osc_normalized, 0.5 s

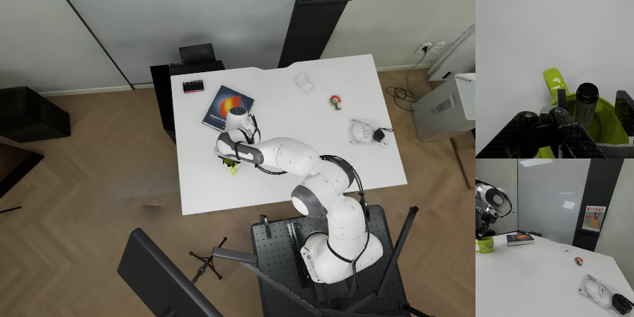R 480 363 112, -43 21 -88, 45 89 -1, 46. Camera 195 376 1469, 22 -4 -98, -17 -98 1

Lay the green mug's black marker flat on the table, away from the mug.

[-0.001, 0.002, 0.000, -0.001, 0.005, 0.005, 0.99]
